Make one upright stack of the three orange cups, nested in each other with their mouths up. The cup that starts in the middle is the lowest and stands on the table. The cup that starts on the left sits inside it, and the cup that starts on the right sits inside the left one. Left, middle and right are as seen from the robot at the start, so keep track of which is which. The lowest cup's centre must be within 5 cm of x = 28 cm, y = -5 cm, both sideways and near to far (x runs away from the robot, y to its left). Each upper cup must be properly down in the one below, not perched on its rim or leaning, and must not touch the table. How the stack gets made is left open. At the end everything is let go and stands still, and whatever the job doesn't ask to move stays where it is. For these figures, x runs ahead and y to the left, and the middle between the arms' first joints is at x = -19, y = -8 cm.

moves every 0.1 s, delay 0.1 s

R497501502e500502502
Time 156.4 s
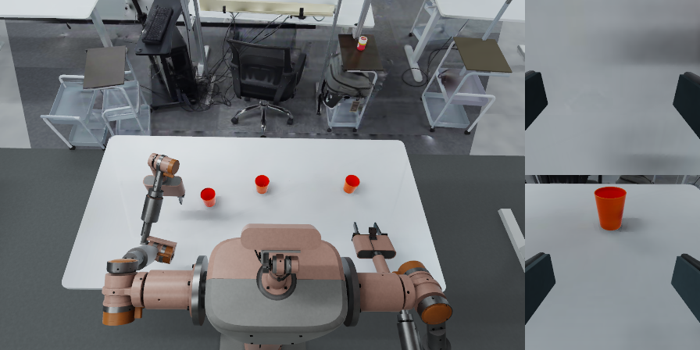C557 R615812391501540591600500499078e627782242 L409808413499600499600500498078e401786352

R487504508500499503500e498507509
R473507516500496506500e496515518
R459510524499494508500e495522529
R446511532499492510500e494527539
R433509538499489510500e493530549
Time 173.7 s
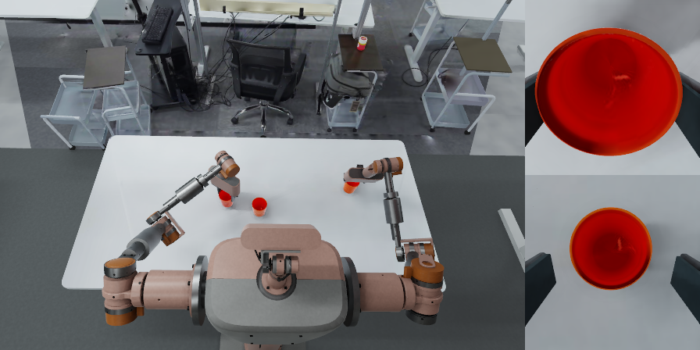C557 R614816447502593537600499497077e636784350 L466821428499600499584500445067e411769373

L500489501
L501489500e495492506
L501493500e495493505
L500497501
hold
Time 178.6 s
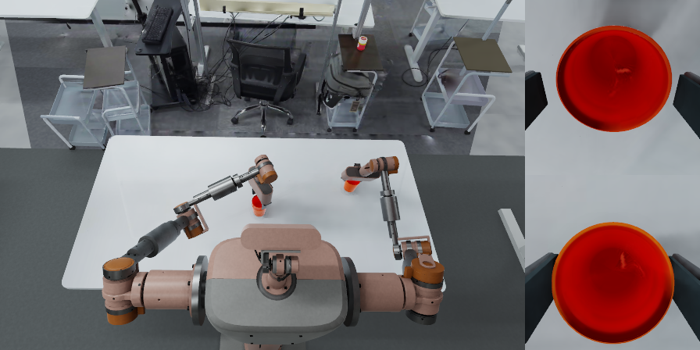C557 R613819452502593537600499497067e634783352 L504813418499600499548500412078e437759378

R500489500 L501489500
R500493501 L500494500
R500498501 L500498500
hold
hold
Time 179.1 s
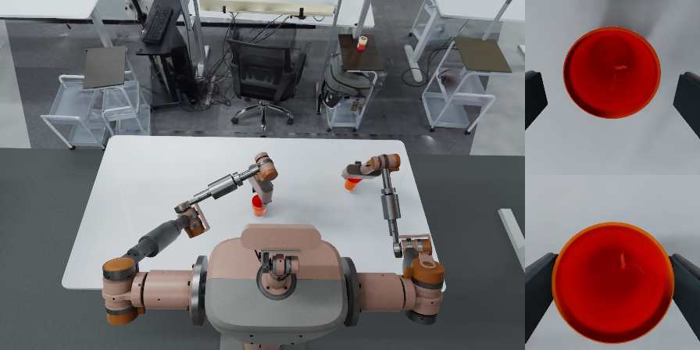C557 R613817452502593537600499497067e634782353 L504810419499600499548500412078e435759377

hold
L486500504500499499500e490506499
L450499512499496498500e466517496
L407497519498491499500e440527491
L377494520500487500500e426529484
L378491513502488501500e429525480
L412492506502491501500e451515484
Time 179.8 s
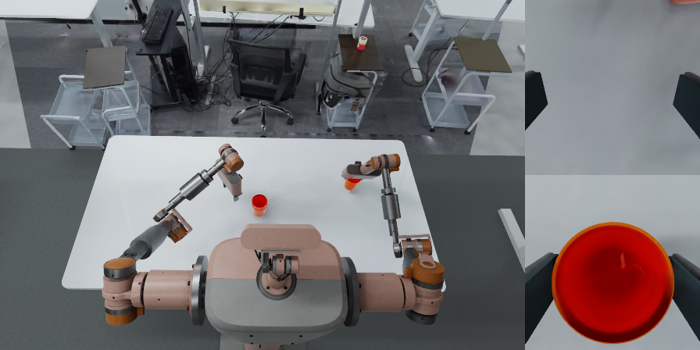C557 R613817452502593537600499497067e634782353 L466808425500600498558498419078e416767374

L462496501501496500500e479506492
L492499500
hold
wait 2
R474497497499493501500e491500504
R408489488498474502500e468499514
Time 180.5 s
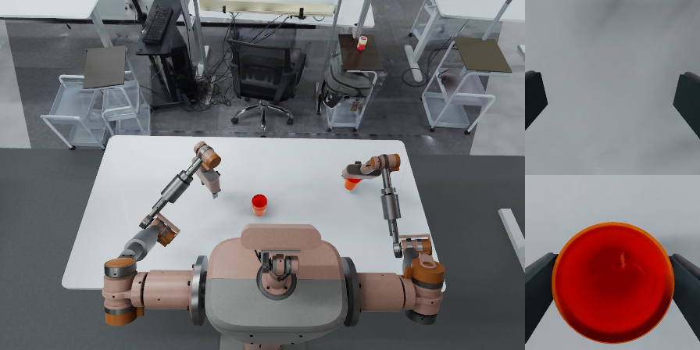C557 R611816451501593537600499499067e630782355 L450806426499600500563500422078e405771370

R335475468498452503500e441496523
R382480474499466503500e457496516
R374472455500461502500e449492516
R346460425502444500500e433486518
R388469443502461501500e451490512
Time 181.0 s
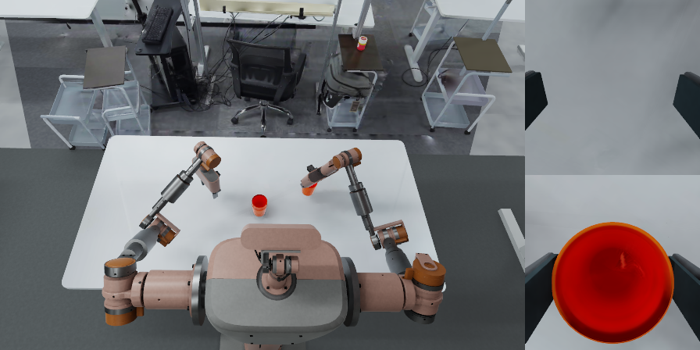C557 R549805434476593526577502563067e613780361 L450806426499600500563500422078e405771370

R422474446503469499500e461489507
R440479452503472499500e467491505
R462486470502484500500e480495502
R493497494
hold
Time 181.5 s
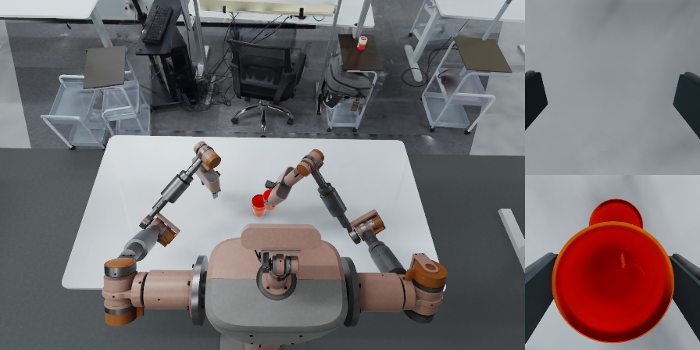C557 R515794412466593516540499592067e593775365 L450806426499600500563500422078e405771370

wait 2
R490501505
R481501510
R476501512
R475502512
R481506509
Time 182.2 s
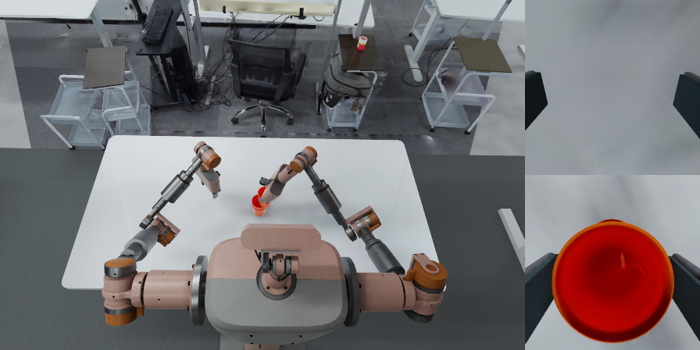C557 R508795417466593516541499591067e590773367 L450806426499600500563500422078e405771370

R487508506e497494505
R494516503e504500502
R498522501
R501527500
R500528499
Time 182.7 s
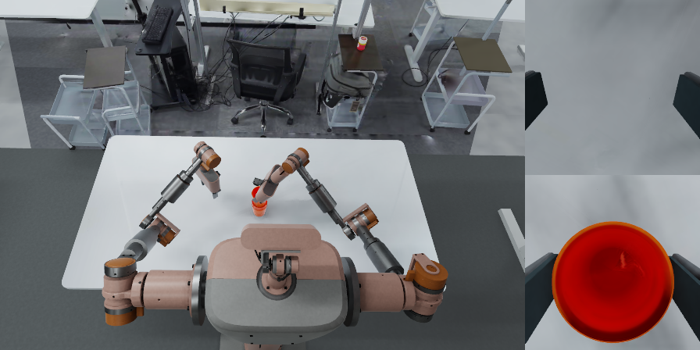C557 R503802419466593516540499591067e588772367 L450806426499600500563500422078e405771370

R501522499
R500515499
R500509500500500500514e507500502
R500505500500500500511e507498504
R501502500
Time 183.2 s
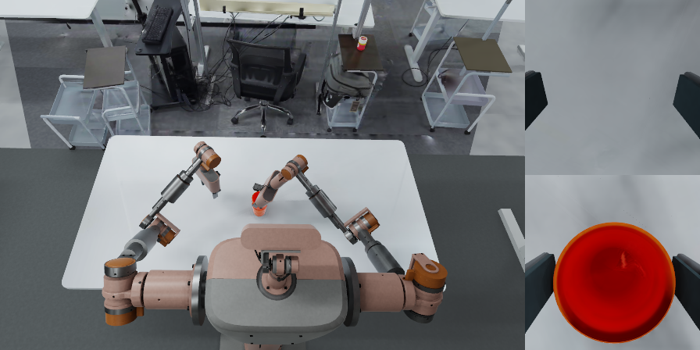C557 R503811419466593516540499592075e590775365 L450806426499600500563500422078e405771370

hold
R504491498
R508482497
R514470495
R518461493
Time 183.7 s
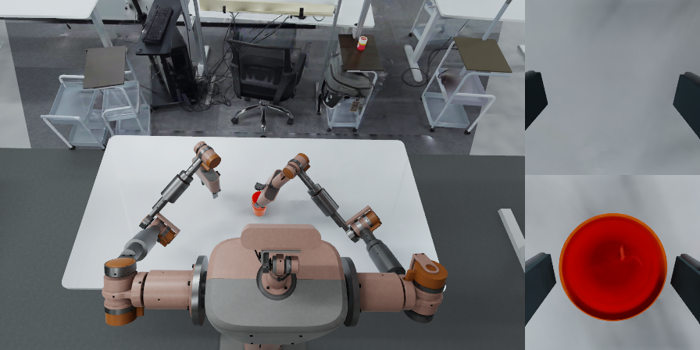C557 R506805417467593516540499592077e592774367 L450806426499600500563500422078e405771370

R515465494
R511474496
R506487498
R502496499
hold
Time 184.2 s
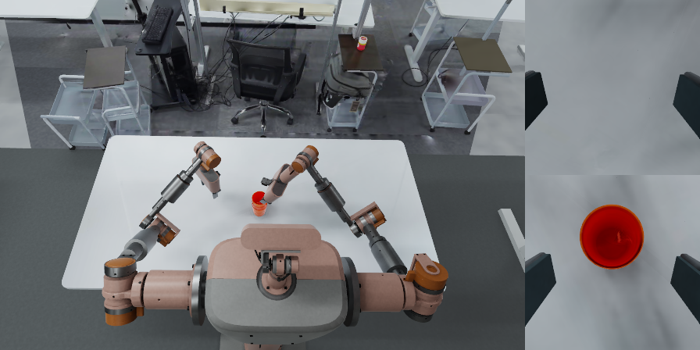C557 R511794415467593516540498592077e594771369 L450806426499600500563500422078e405771370

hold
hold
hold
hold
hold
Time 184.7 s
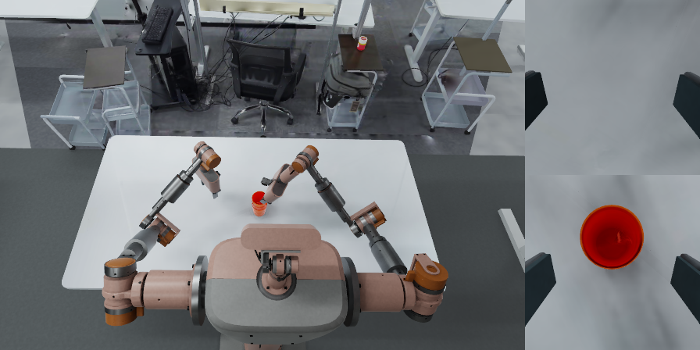C557 R511794415466593516540498592077e594771369 L450806426499600500563500422078e405771370

hold
hold
hold
hold
hold
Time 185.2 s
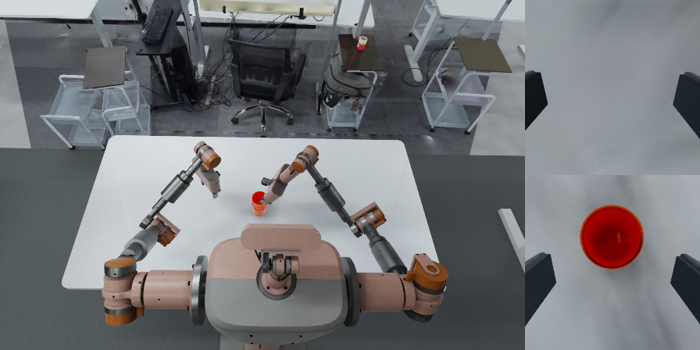C557 R511794415466593516540498592077e595771369 L450806426499600500563500422078e405771370

hold
hold
hold
hold
hold
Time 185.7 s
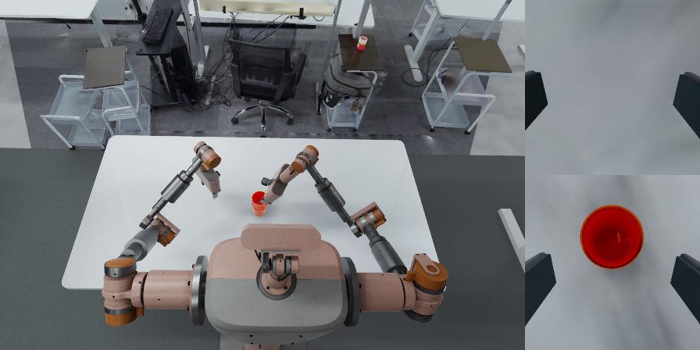C557 R511794415466593516540498592077e595771369 L450806426499600500563500422078e405771370

done
